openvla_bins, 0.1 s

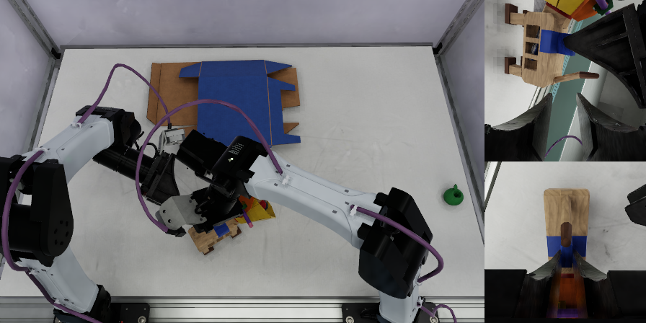R -53 123 772, -37 61 70, -53 -76 38, 12. L -130 92 768, 86 45 23, 32 -14 -94, 28. Camera 869, -1 -42 -91

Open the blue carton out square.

128 129 128 128 132 137 0 126 125 130 141 130 130 82
